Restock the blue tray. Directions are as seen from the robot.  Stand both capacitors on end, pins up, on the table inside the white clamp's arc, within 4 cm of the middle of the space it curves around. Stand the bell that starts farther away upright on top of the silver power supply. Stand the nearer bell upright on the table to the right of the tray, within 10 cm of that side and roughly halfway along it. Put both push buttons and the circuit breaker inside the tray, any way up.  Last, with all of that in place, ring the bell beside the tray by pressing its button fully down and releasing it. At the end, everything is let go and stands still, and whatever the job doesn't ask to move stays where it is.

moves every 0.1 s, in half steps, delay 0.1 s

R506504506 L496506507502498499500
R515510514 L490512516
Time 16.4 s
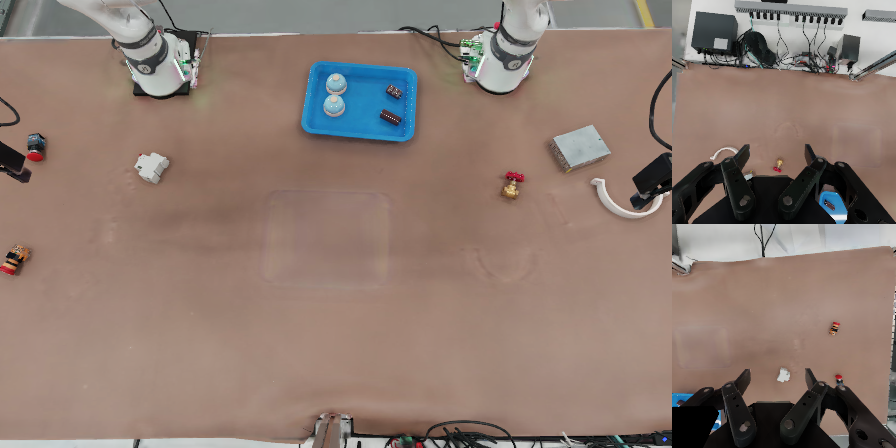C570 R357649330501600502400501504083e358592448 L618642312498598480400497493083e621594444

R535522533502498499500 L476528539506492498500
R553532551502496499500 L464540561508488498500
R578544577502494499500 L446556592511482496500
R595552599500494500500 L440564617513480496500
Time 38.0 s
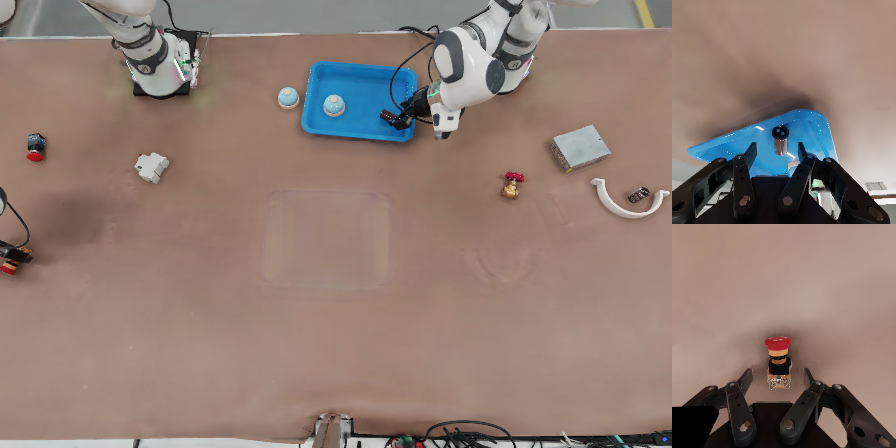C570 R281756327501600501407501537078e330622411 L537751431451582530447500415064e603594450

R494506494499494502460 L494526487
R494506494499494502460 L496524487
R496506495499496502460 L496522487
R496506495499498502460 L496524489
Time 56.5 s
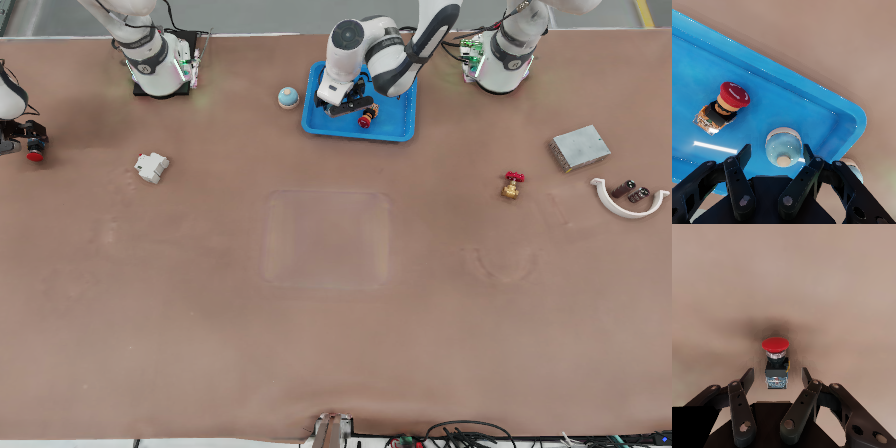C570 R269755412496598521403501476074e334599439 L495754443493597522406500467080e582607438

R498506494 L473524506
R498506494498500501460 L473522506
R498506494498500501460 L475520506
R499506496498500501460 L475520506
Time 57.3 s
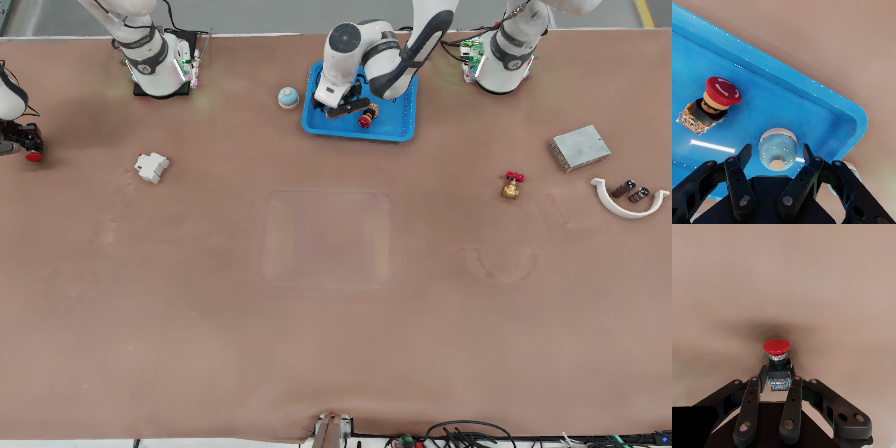C570 R269755412496598520403500476035e333600439 L492756443492597522406500465072e580609436

R500502500500500500465 L496502499500500500460
R502496501 L500496500500500500460
R503490503 L502490499500500500460
R506468505 L506466500
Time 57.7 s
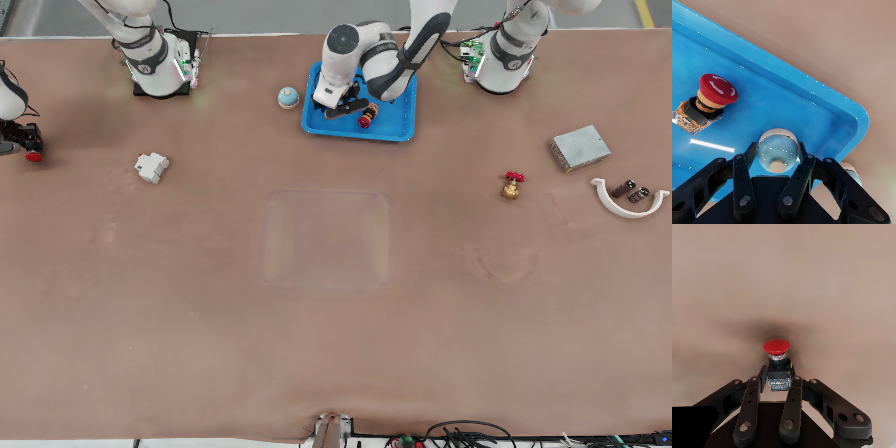C570 R269755412496598520403500476035e333599439 L491757444492597522406500465065e579610436

R508444506 L511442501
R523416508500498500490 L527414500
R539392511 L549390496
R569388506501494502490 L588384486
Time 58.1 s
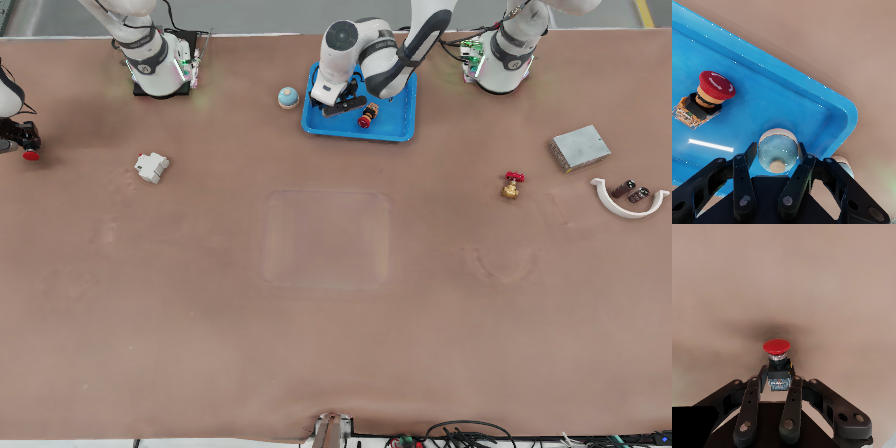C570 R269751411496598520403501475035e335598443 L489753444490597523407499464065e581608437

R599396501498492501490 L625392478
R636420486498486501490 L670416469497504497490
R657442473498484501490 L700440464494504495490
R668460455500482500490 L717458450492504494490
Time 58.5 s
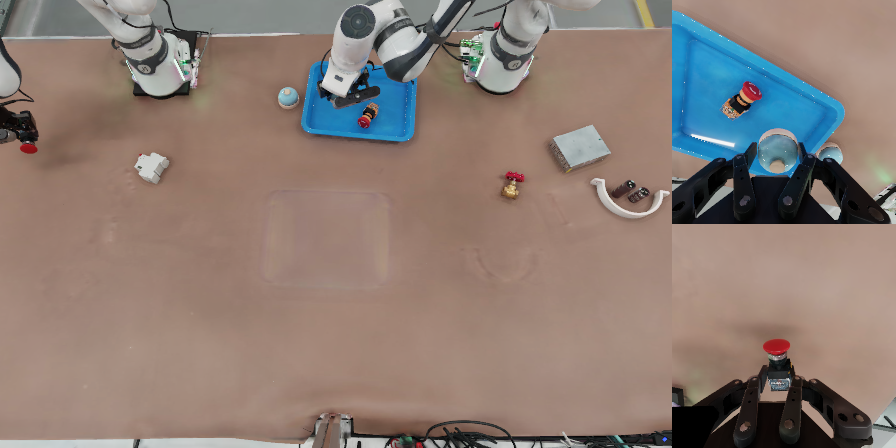C570 R280738409495598519405501470035e343592456 L499739441489596526407499464065e593599445

R668470442501480502490 L721468443492502494490
R665474437503482503490 L708472428490502495490
R660478436503484503490 L694472416491502497490
R663480444502486501490 L680474403493500498490e551486593
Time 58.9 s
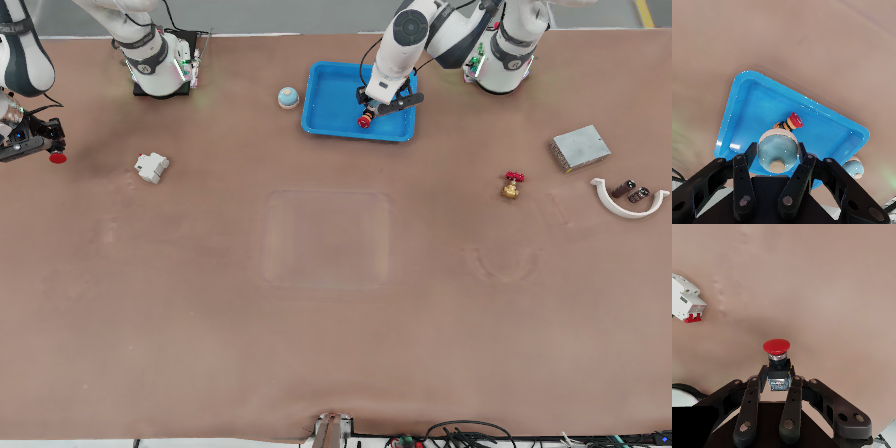C570 R304735397492598518409501459035e349590463 L526735431491596525406500465065e604591462

R665482452501488502490 L667476397e543492558
R670482467501490502490 L662480400
R671482479501490502490 L659486405
R674480493500492500490 L667488416
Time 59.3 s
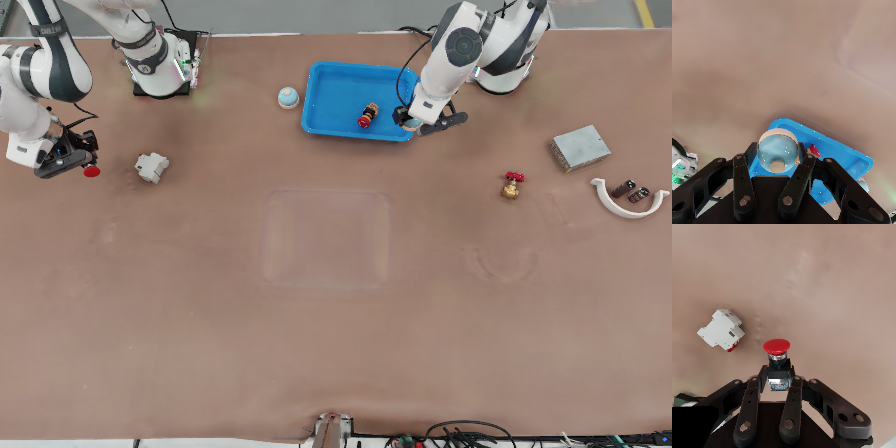C570 R330735387490598518413500451035e354590462 L548733412490597522407499463065e610590468

R671480504500492500490 L671488425
R669480519501492502490 L676486440
R668480530501492502490 L679486449
R666482543501492502490 L682486465
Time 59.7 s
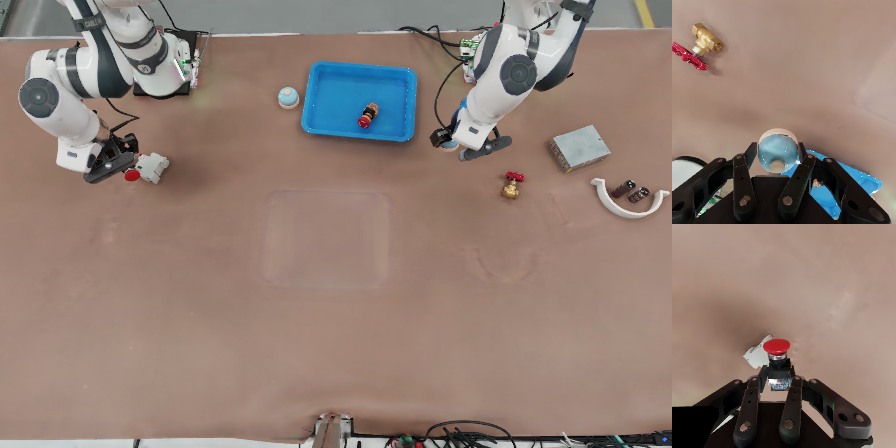C570 R357734384490598517416501445035e358590462 L572733397491597522407500462065e613590464

R661482553501492502490 L681486476
R654482566501492504490 L682486492
R651482575499492504490 L681486503
R644484588499492504490 L679488518
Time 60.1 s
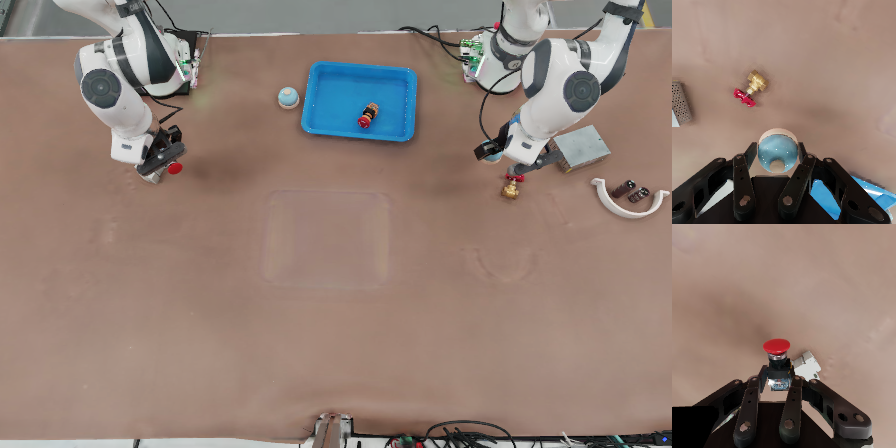C570 R383734390489598517420502440035e362590463 L599733388491597522407500462065e617590462

R640484595499492504490 L678488527
R629484607499490504490 L674490543501506502490
R622484613499488504490 L671492552501506502490
R613486618499486502490 L665496567501506504490
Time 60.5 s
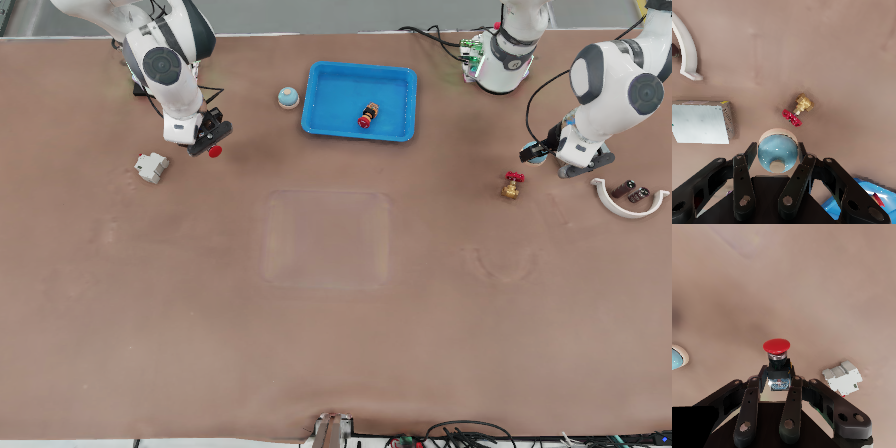C570 R407735403488598517425502434035e366590466 L627734388492597522407501463065e621590462

R608486622497486503490 L661498574501504504490
R610488613497484503490 L647502578501504504490
R615490601497484503490 L635506578501504504490
R628494578497484503490 L610510571501506504490
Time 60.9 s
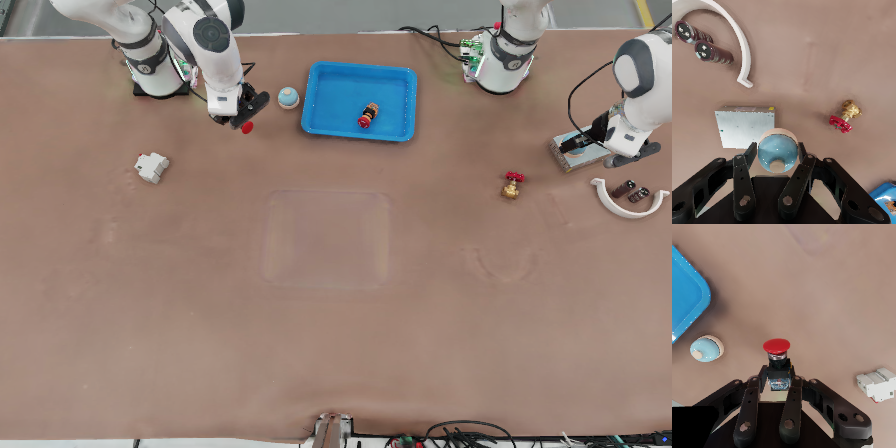C570 R426735421486598515432502427035e369590469 L654734395493597522407502462065e625590463

R642502561499486502490 L590514560501506504490
R657510540501486504490 L552512541499506504490
R664518523502484506490 L524508524499506504490
R669524513502484508490 L504504511499506504490
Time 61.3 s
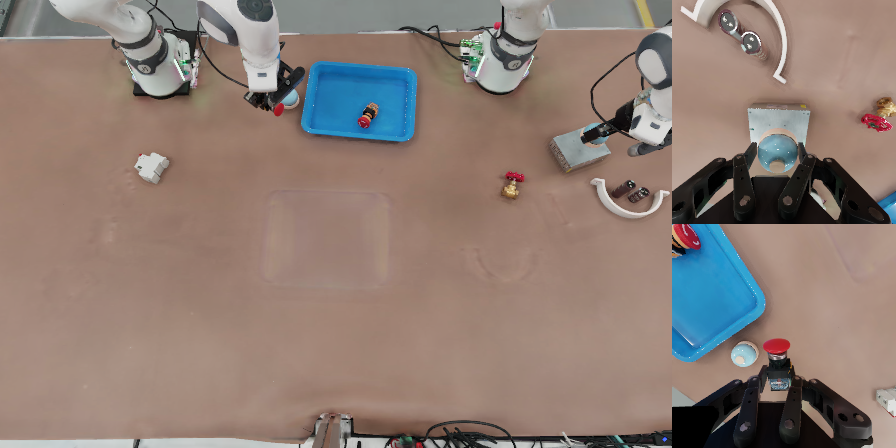C570 R448733432487598511440501420035e375592465 L668736403493597523407502462065e628590463

R672528510502486508490 L498500507499506504490
R666530508502486508490 L498498507499506504490
R657528508500488508490 L496496507499506504490
R633526505499490509490 L496496507
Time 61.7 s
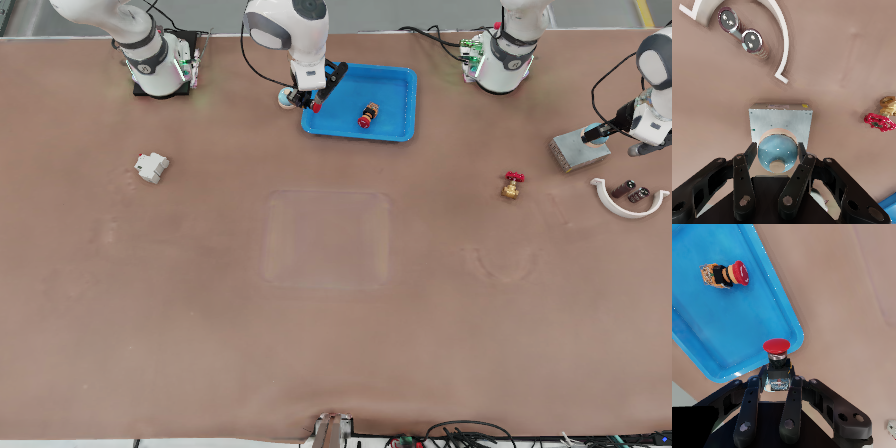C570 R473736435486598512447503415035e389599450 L668736403492597523407501463065e629590462

R613522499494490508490 L496496507
R569514492492494509490 L495496506
R533508486492498509490 L493496504
R507502483490500509490 L490496503
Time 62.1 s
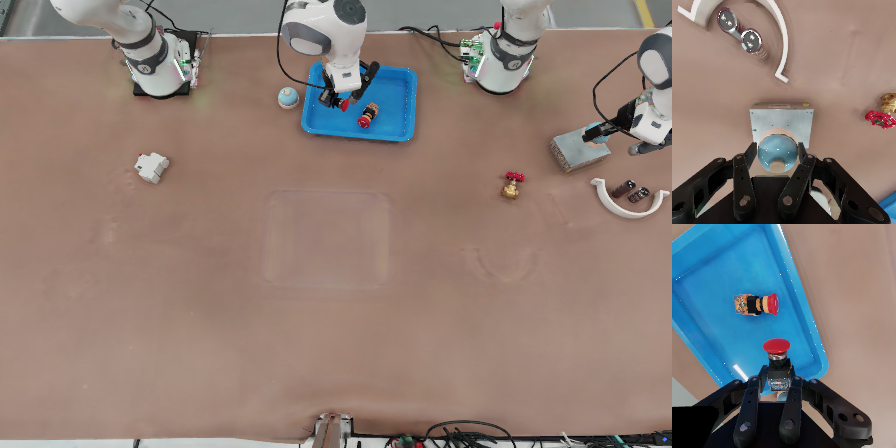C570 R490740438485598515452506412035e400608441 L669736404492597523406501465065e629590462

R494496481488500508490 L490496503
R490494482488500508490 L490496503
R489494485488500508490 L492496502
R491494490491502505490 L494496502
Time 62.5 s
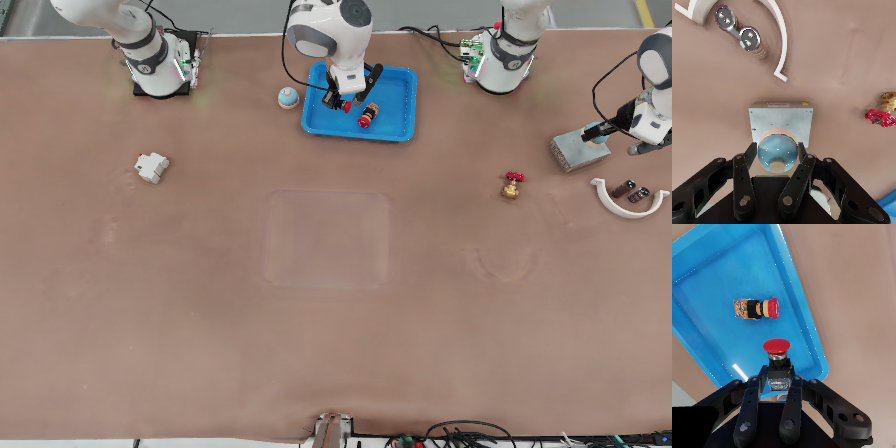C570 R491740436484598513452504412035e402610441 L669736404492597523406500465065e629590462

R494496494492502502490 L496496501
R494496495 L498496501
R494496495 L498496501
R495494497
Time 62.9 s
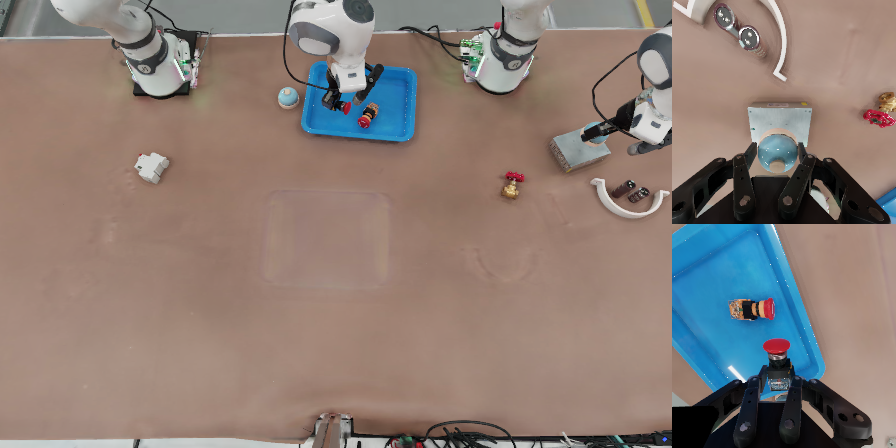C570 R491740436482598510452500413035e403610441 L668736404491597523407500465065e629590462

R495496497
R496498499
R494500502
R495502504
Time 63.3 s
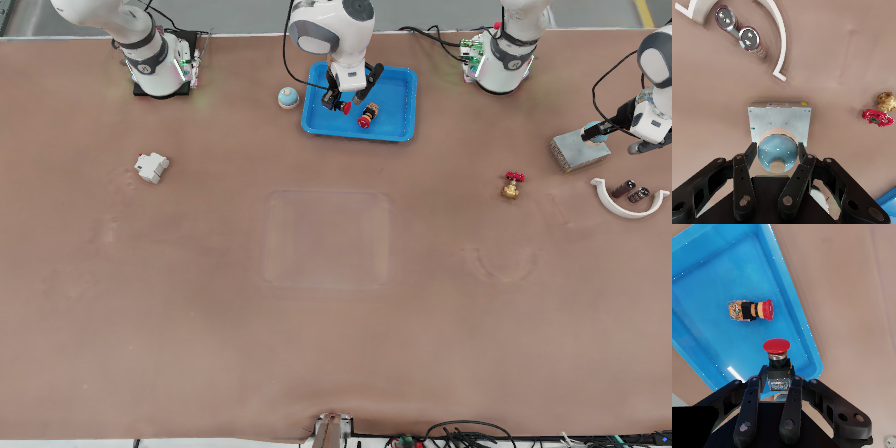C570 R491739435482598509451500413035e402609442 L668736404491597523406500465065e628590463

R495502504
hold
hold
hold
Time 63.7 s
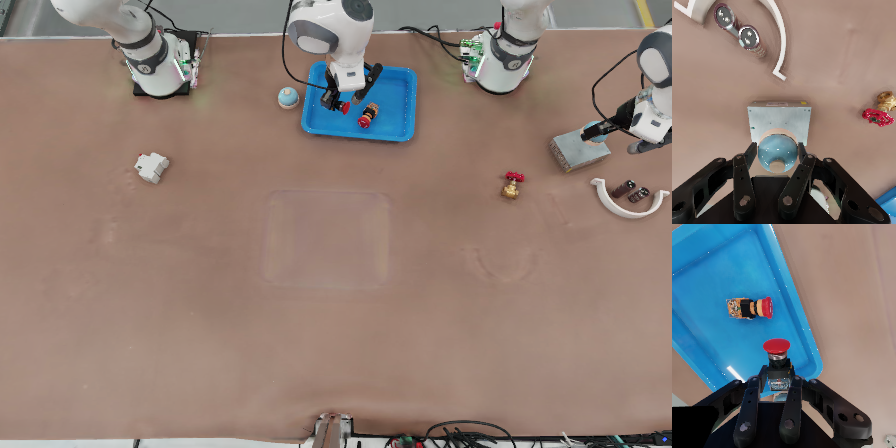C570 R490740435482598509452499413035e402609442 L668736404491597523406500465065e628590463

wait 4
R505508503 L501506498
R505516503 L503512495
R506534505 L503526491
R508550506 L505540488
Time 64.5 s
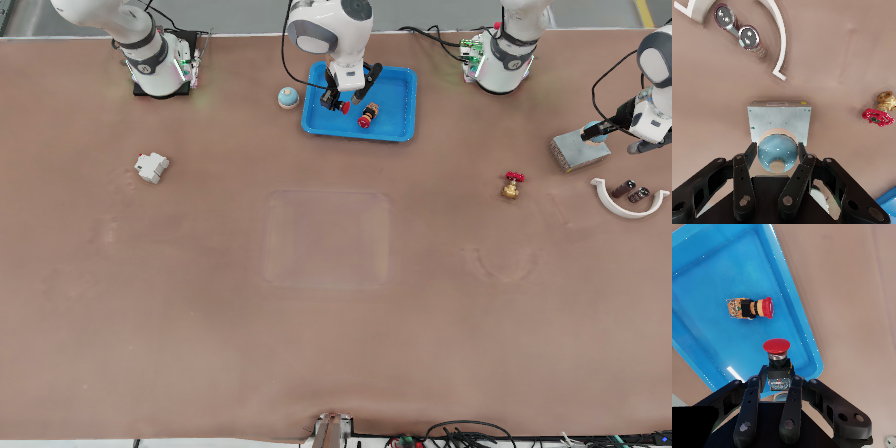C570 R490740435482598509452499413035e402609442 L668736404491597523407500465065e628590463

R510564505 L507554488
R512574505 L507566488
R512570505 L505566490
R513562502 L506560492
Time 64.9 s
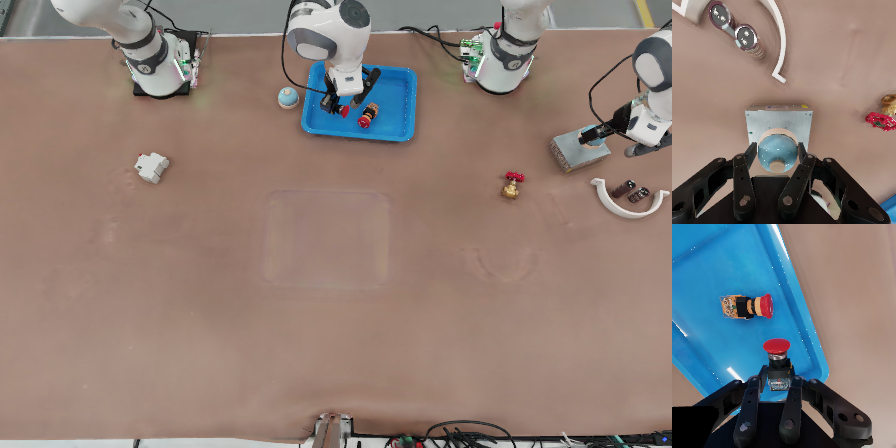C570 R490746436483598509451500413035e404611441 L668740403491597522407499464065e630590459

R513546500 L506550492
R514534498 L505540490
R516522497501498502522 L505528490499500498519
R516516497501498502522 L507520488499502498519
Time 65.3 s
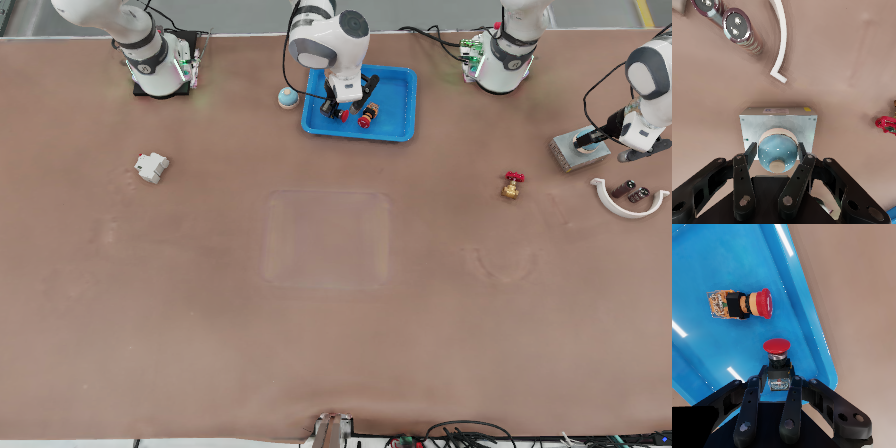C570 R489752437482598510451500413035e406614439 L668745404491597522407499464065e632592454

R516514497500498500522 L505516488500502500519
R516514497500498500516 L505516490502500499513
R514516498 L503516491
R512516498 L503516491
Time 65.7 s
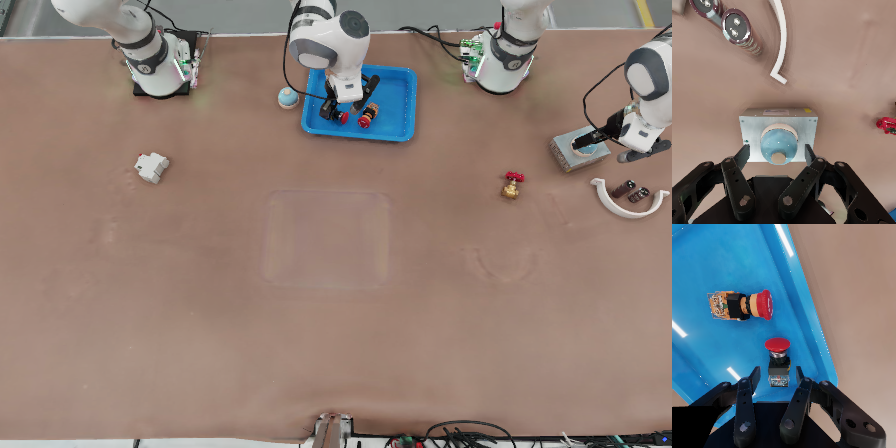C570 R490752437483598510452500412056e407614439 L668746404491597522406499465083e633592454

R510514499 L503514491
R506508498 L504510493
L502504493
hold
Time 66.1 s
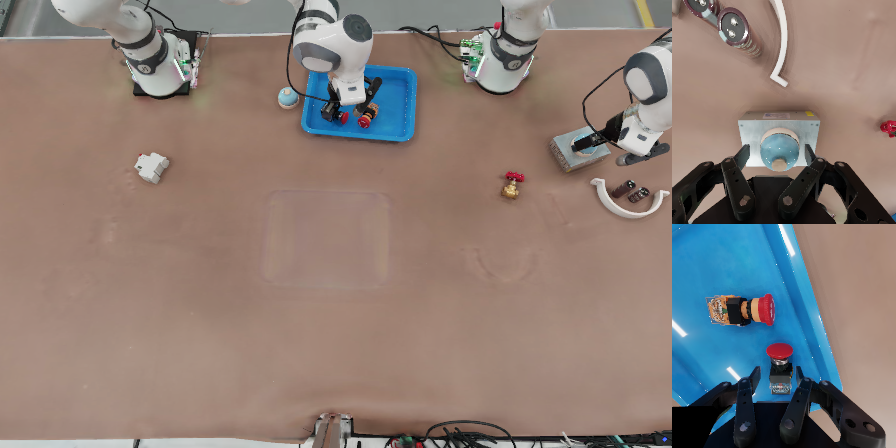C570 R492754437482598510452501412056e409616438 L669748403491597523406500465083e634593451

R496494499 L498496499
R496494499 L496494501
R494494500 L496494501
R494494500 L497494503
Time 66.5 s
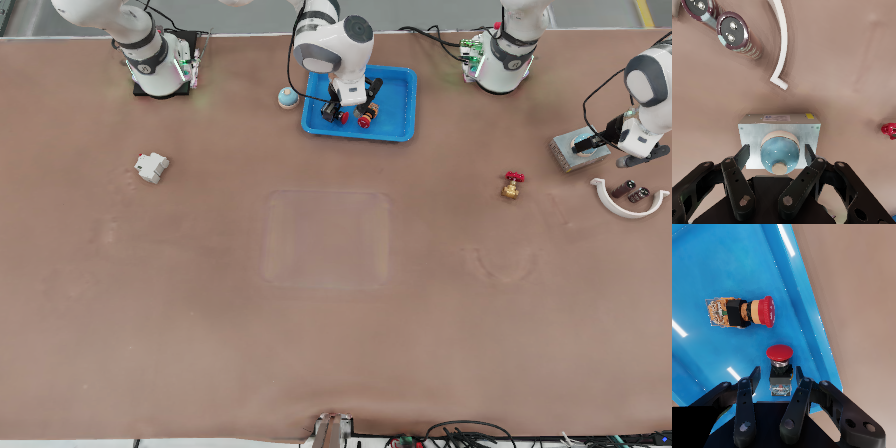C570 R492754436483598510452501412056e409616438 L669748402491597523406500465083e634593450

R492486500 L495486506
R490478501 L496478507
R486456502 L494454508
R480436504 L493432511498500501500
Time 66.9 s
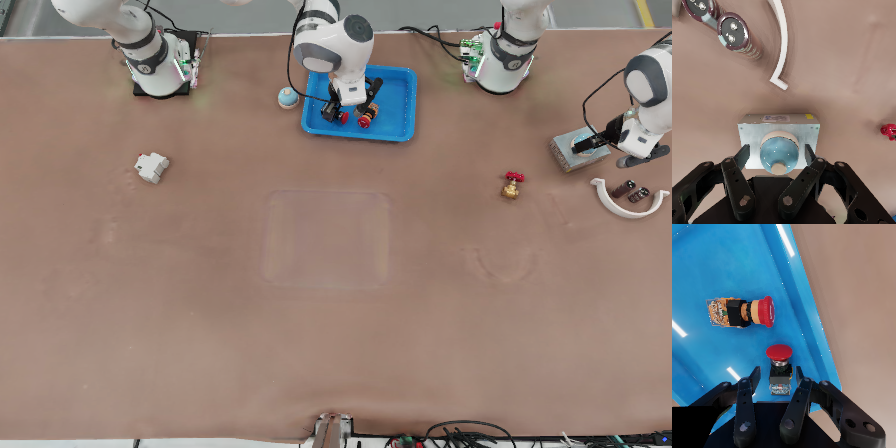C570 R492753436482598510452500412056e408616438 L669748402491597523407500464083e634593451

R460418500501500502500 L502398499495500497500
R439406498 L509374489491502497500
R404412488507500504500 L523364472486502494500
R376422477507498504500 L533364463483502493500
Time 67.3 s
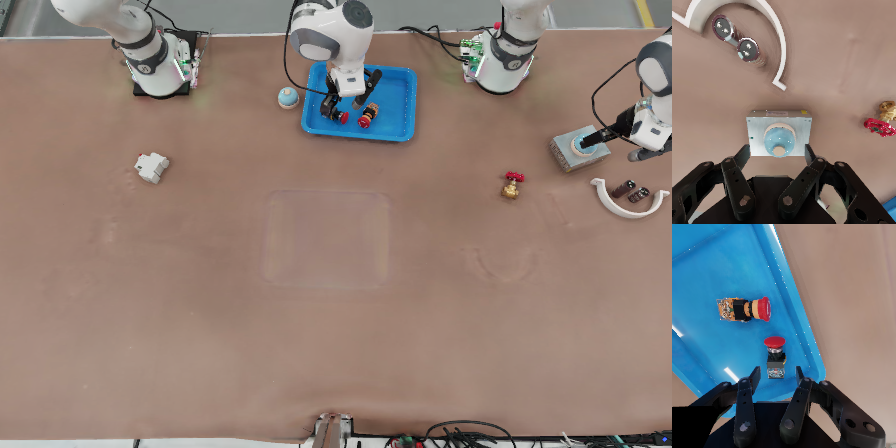C570 R489743434481598508452498412056e403610441 L670737400492598520407500464083e630590459

R345442466507496504506 L538382459481502491500
R325458461507496504506 L542402458483502493500
R313470463508496506508 L531438478488502495500
R309476464507496504500 L519468494
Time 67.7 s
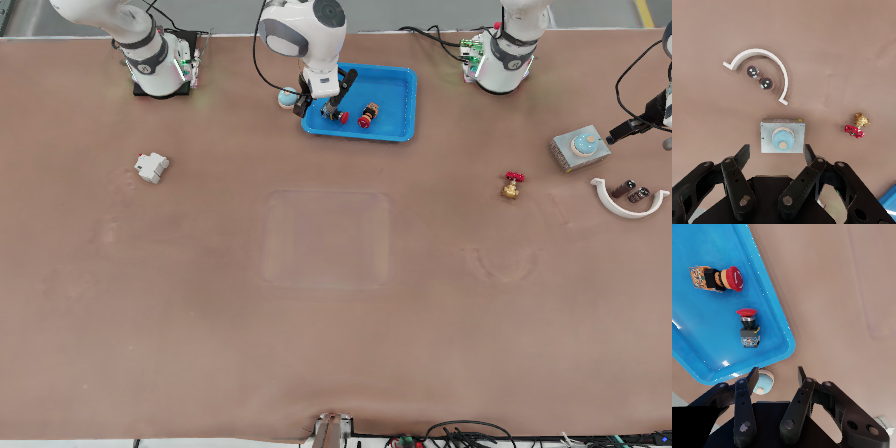C570 R470735427477597510454498411062e391600447 L674719391497599510407500464083e625589470

R311478464507496504505 L509486508
R315480463505496503500 L506494513
R316484460504498501505 L506494513
R318486459504498501500 L506494513
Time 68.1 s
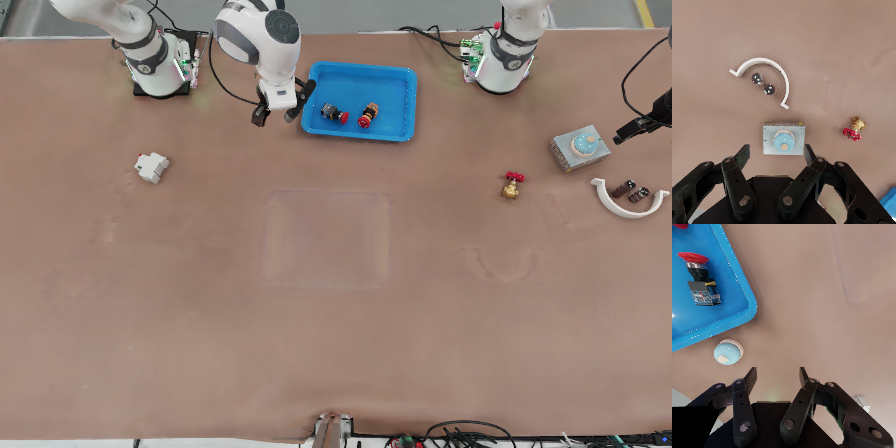C570 R442733419472595512456499410067e379594455 L676717390497600508407501463083e624589472

R320490459504498501506 L505494511
R324494458504496501500 L504494507
R328498452504496501506 L501494504
R331500445 L501494502
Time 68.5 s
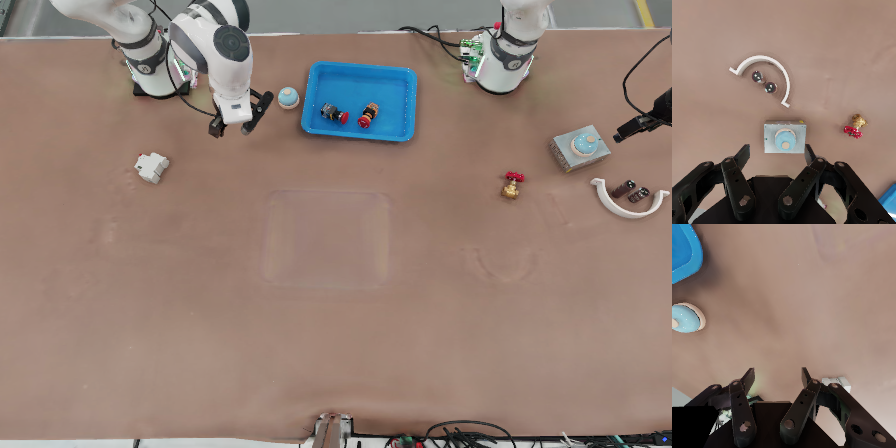C570 R416732411469594514457500410072e370590464 L676717391496600509407500464083e624589472

R332506436501494502505 L501496502
R334508429501494502500
R335514433501494502505
R339518438502494501500
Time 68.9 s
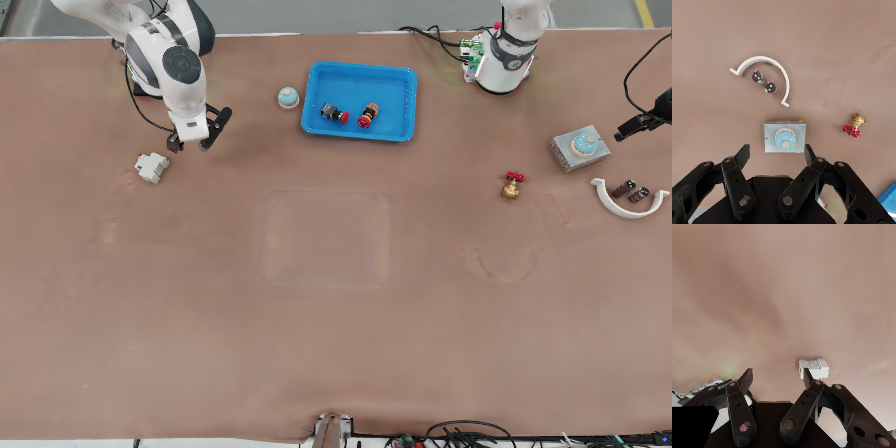C570 R390732400465593515459499409077e365590466 L676716391497600508406500465083e624589473

R346520455502494501500
R355524469502494501500
R377526487502494499500
R396528501502494499500
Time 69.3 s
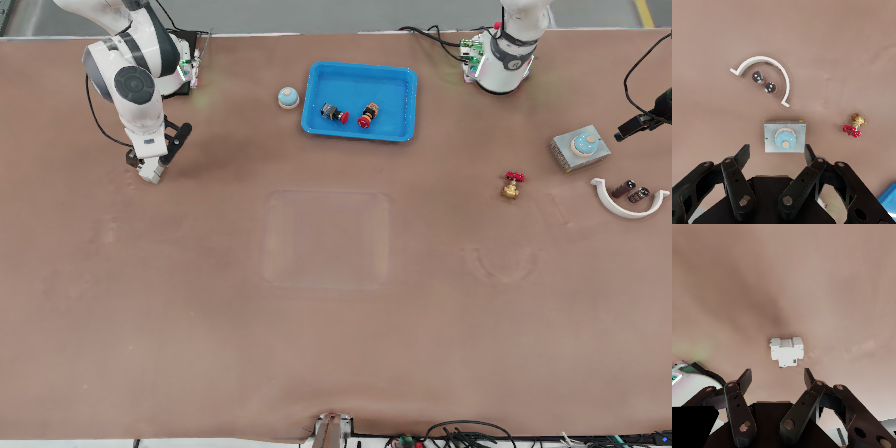C570 R366733392462591515460499408080e362590464 L676716391497600508406500465083e624589473

R435524505503494497500
R469518507501496498500
R491514505501496496500
R501512502
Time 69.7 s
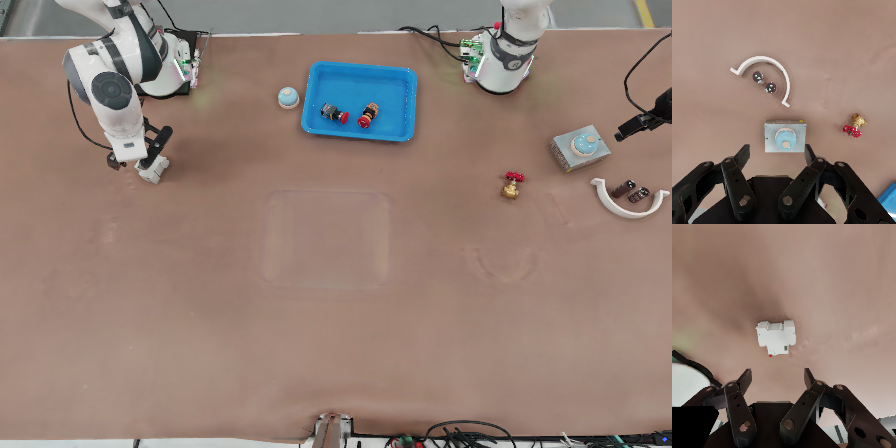C570 R355735392461591516461499408080e360590463 L676716391497600508407500464083e624589473

R501512502
R501512504
R499510504
R497508503
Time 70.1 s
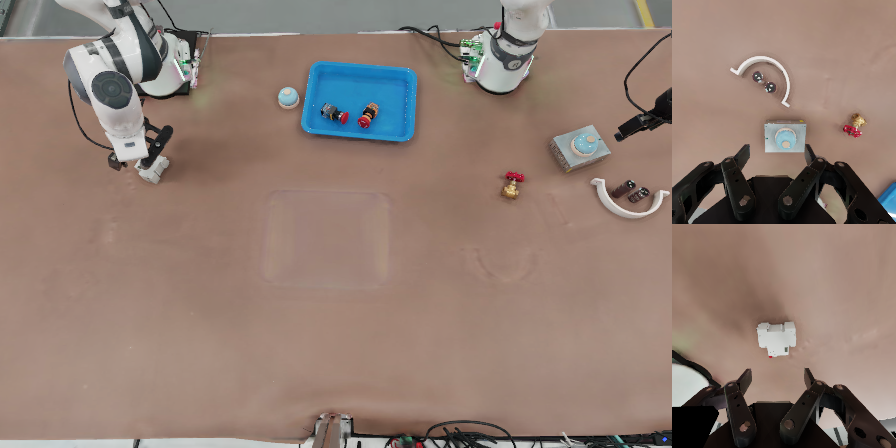C570 R355736392462591515462499407080e360590463 L676716391497600508407500464083e624589473

R496504501
hold
hold
hold
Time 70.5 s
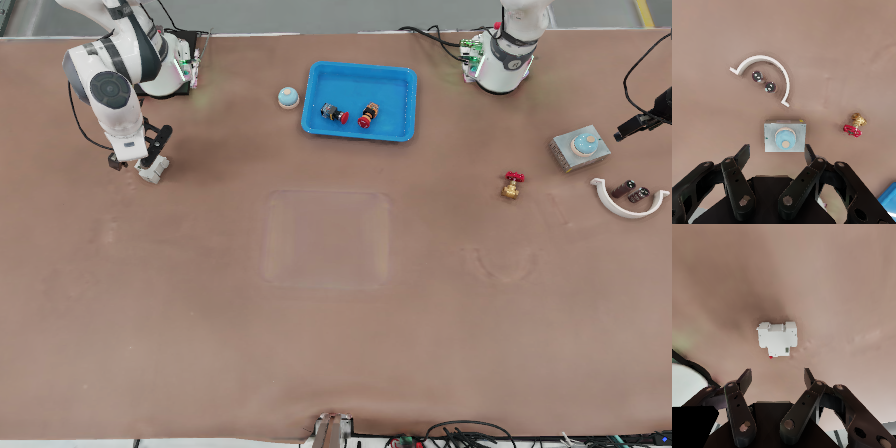C570 R355737393463592515463500407080e360590463 L676717391496600509406500465083e624589473

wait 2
R498508499
R496516499
R488536502
R481554506
R480572508
